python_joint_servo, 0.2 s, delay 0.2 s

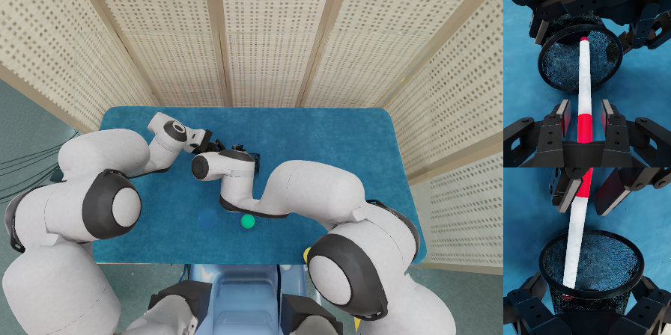R joints 4 47 38 -101 -79 124 -48, 592 81 47, 44 -30 -85, 90 7 44, 85. L joints 19 47 -15 -99 -44 118 92, 597 160 25, -13 -77 -63, -99 15 2, 32. Camera 249 7 894, 36 4 -93, 13 -99 1
right.servo_j([0.064, 0.828, 0.661, -1.767, -1.377, 2.164, -0.835])
right.gripper.move(0.085)
left.servo_j([0.337, 0.823, -0.253, -1.729, -0.765, 2.063, 1.606])
left.gripper.move(0.032)

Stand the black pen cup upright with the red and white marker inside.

right.servo_j([0.084, 0.829, 0.644, -1.759, -1.381, 2.160, -0.824])
left.servo_j([0.340, 0.810, -0.262, -1.760, -0.773, 2.111, 1.612])
